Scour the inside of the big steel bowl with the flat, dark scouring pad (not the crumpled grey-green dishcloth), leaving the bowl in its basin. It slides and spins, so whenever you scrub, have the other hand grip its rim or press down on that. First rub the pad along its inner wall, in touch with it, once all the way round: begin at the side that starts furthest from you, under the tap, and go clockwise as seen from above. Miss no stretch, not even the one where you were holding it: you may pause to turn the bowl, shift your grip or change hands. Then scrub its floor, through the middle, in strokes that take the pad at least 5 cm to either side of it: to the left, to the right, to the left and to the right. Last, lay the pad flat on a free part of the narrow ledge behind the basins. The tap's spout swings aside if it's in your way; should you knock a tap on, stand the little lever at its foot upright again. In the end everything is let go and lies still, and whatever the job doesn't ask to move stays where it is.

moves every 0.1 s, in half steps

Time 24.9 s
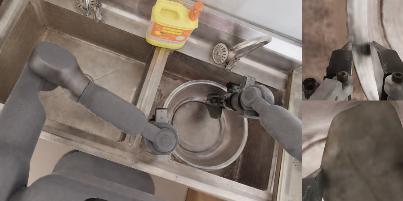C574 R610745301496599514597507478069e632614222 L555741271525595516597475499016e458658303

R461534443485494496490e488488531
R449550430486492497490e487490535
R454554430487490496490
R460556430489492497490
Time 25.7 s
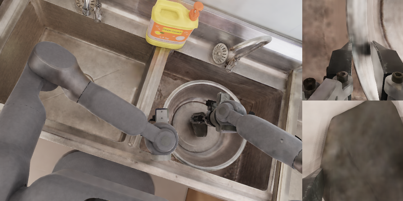C574 R599762283500600502599500485069e629617230 L555741271525595516597475499016e458658303

R489518472494496503490e487488527
R496508482496498501514
R499504487497498500513
R499502490497498500511
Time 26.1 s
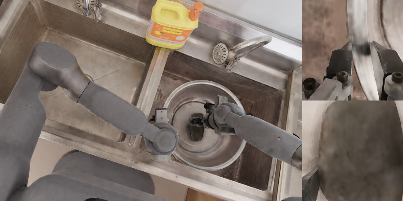C574 R598763280500600501599500486077e627615233 L555741271525595516597475499016e458658303

R497502494
R496502496
R496500496
R497500497
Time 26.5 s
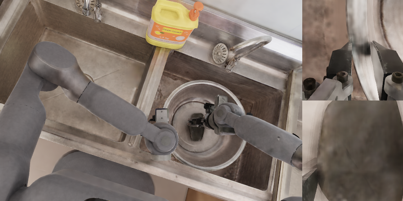C574 R598763280500600500599500486081e627615233 L555741271525595516597475499016e458658303

hold
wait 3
R500502506
R501502513
R504502516
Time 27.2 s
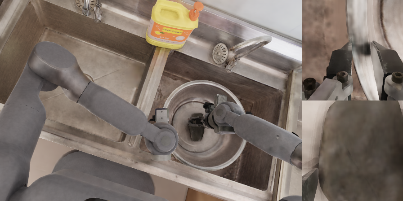C574 R598764281500600500599500487081e627615234 L555741271525595516597475499016e458658303

R503502517
R500500511e487488524
R498502507e486486525
R506504503
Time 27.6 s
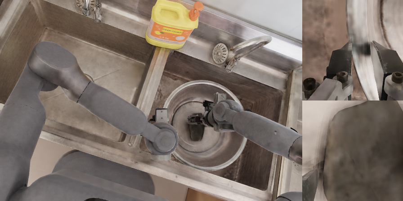C574 R597764282499600500599501487081e625614237 L555741271525595516597475499016e458658303

R504506501
R503508503
R501508501
R503508500e490494518
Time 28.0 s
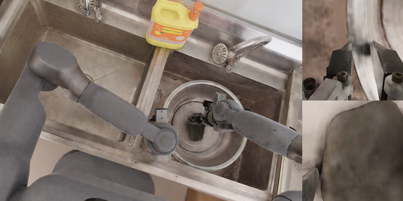C574 R598765283499600500599500487082e624614238 L555741271525595516597475499016e458658303

R500500500
R500500500
hold
hold
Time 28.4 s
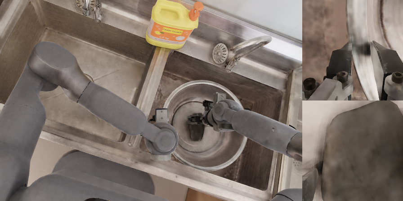C574 R598765283500600500599500487082e623613240 L555741271525595516597475499016e458658303

R500496500
R500490500e504494493
R500492500500500500460
R500494503500500500460
R499496504501500501460
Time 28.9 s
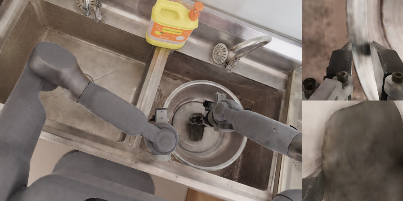C574 R598764282500600499599500487068e624612240 L555741271525595516597475499016e458658303

R500498503501500501460
R500498503500500500460
R501498504500500500460
R499498504
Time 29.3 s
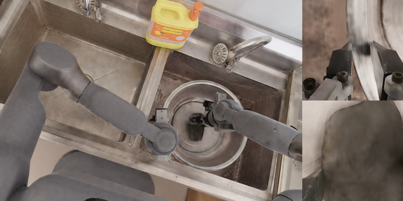C574 R598764282499600499599500487068e624612239 L555741271525595516597475499016e458658303

hold
hold
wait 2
R482504501
R463508502501502499490
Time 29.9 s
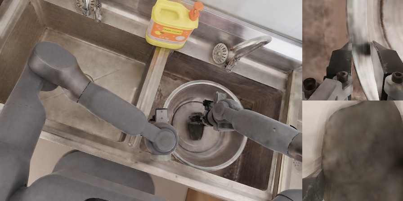C574 R596764283500600500599500486068e623613241 L555741271525595516597475499016e458658303

R425508506
R398506507
R401504504
R422506500
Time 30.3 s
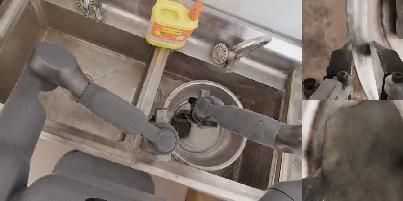C574 R581764286500600501599500485068e619615246 L555741271525595516597475499016e458658303

R487504493
R531502489
R596502479e540498441
R642502474e549494424
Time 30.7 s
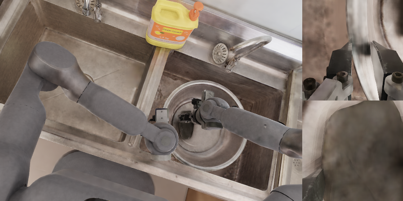C574 R585764285499600500599501488068e621615243 L555741271525595516597475499016e458658303

R662502471499506499490
R663502470
R633502474499504496490
R598502477499504496490
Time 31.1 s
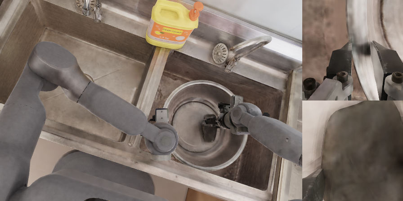C574 R615763281498600501599502486068e628613231 L555741271525595516597475499016e458658303

R524504488
R476506495
R408506506e478500544
R357506514e469508560
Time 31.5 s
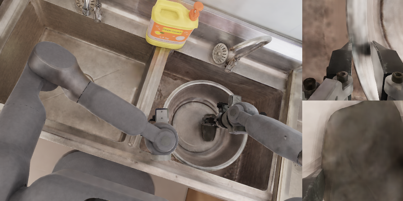C574 R609764282501600501599499483068e626613234 L555741271525595516597475499016e458658303

R329506513497494503490
R334506513
R368506508
R407506504e481528527
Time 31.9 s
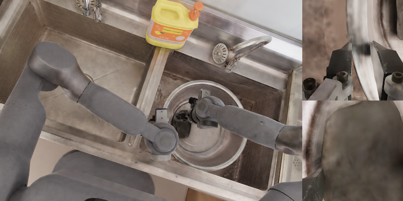C574 R582764285500600500599500485068e620616246 L555741271525595516597475499016e458658303

R482504496e504518493
R523504489
R587502480
R629502475
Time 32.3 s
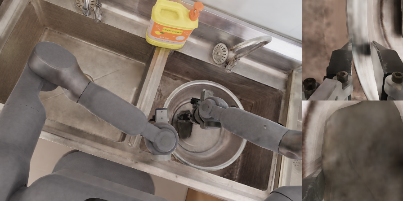C574 R587764285498600500599502487068e623616241 L555741271525595516597475499016e458658303

R653502471
R653502471
R622502473
R592504477
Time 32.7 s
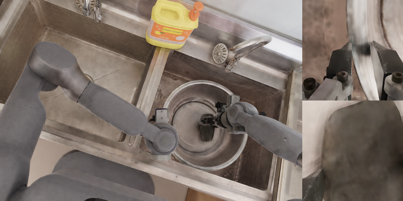C574 R612764281499600501599501486068e628614231 L555741271525595516597475499016e458658303

R544504485
R523504489
R507504490
R506504492
